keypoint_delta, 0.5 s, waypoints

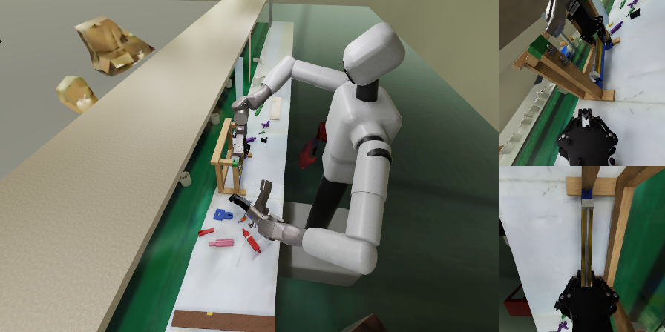R -38 824 901, 0 100 2, -99 0 12, 22. L -61 840 635, -54 31 78, 72 65 24, 14. Camera 906, 0 71 70, 100 0 0

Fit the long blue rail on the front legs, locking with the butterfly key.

R500507504495501498505501497 L500500500490491497510509503
